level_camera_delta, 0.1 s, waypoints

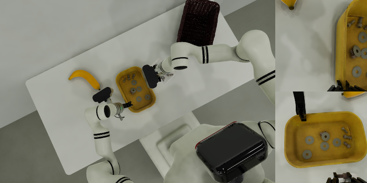R 76 902 176, -22 97 -1, -36 -7 93, 24. L -54 957 18, 28 95 9, 85 -29 44, 9. Camera 1007, 0 99 10, 100 0 0

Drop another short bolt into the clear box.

R541527541492528505489 L500500500501499499495
